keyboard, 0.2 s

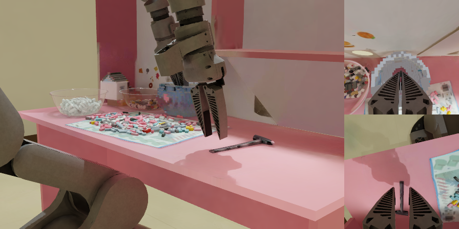R 93 211 909, 23 97 2, -51 10 85, 44. L 37 180 1355, 29 95 12, 64 -9 -76, 4. Camera 258, 0 19 98, 100 0 0

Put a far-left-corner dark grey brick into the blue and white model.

L> d7 f22 w4 x4
